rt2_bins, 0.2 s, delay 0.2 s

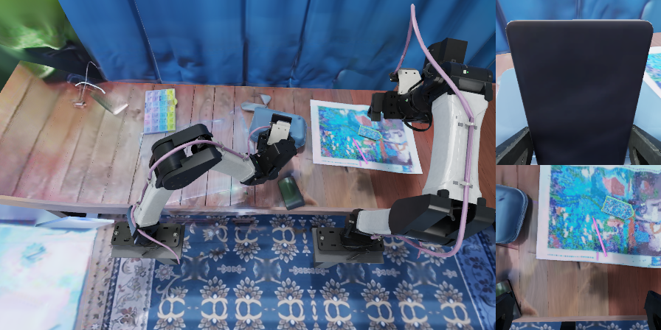R 269 -357 310, 45 -1 -89, -2 -100 0, 90. L 331 -91 110, 93 -21 -31, -23 -97 -1, 66. Camera -189 20 854, 47 -1 -88, 2 -100 2

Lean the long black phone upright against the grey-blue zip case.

0 128 128 128 128 128 128 0 129 128 124 128 128 128 186
